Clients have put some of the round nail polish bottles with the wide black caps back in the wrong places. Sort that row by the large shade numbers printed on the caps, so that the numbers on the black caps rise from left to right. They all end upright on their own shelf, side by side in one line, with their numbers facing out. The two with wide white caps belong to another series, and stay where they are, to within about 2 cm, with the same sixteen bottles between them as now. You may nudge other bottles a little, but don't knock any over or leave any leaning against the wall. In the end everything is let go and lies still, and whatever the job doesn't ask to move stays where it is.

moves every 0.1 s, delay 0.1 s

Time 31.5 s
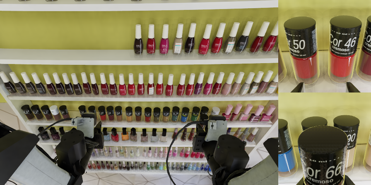C539 R558616345503517598600500497028 L463619349507519598600502493033

L531502496501495498500
L514503499500494498500
L504502499500495498500
L498501498500496499500
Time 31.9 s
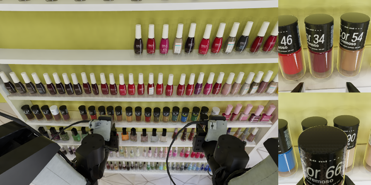C539 R558616345503517598600500497028 L472619348506518598600502494033

L498501499500497499500
hold
hold
hold
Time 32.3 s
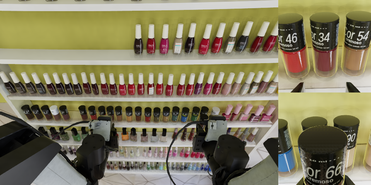C539 R558616345503517598600500497028 L471620348503518598600502496033

hold
hold
hold
L501500503
